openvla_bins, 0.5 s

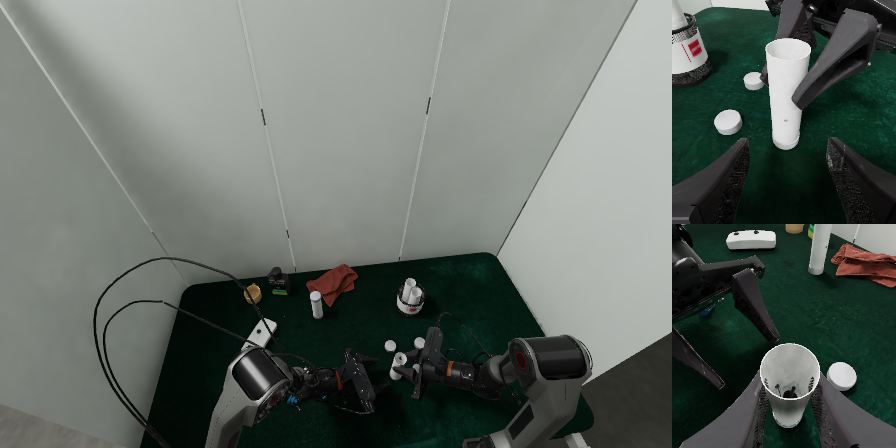R 177 387 851, -77 11 63, 42 -66 63, 31. L 120 417 852, 86 6 50, 34 66 -67, 61. Camera 975, -3 -70 -71

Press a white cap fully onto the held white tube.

136 129 122 125 129 127 144 161 128 147 129 127 128 158
